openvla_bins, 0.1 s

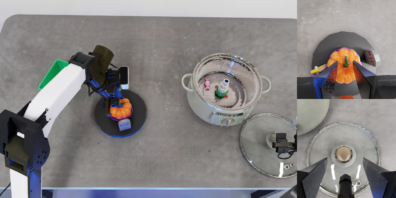R 442 129 848, 0 -6 100, 100 3 0, 65. L -96 9 905, 39 44 81, 3 87 -49, 29. Camera 904, 1 -48 -88

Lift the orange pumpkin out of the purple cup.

128 128 128 128 128 128 191 129 129 129 128 128 128 81
